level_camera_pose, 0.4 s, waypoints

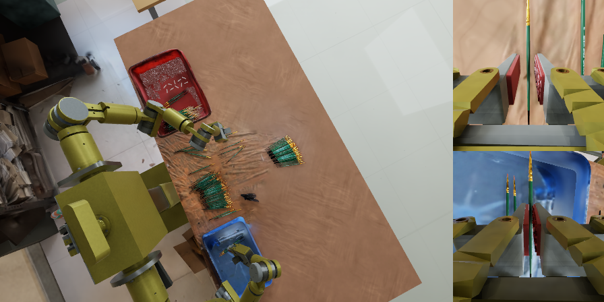R 21 1202 -405, -46 88 -9, -55 -21 81, 4. L -8 1262 190, 20 98 7, 31 0 -95, 16. Camera 1287, 0 100 8, 100 0 0
R505800149454588491445479581004 L498815298520598507531500405016

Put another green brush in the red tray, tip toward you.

R505806149454588491445479581000 L498817298520598507531500405018
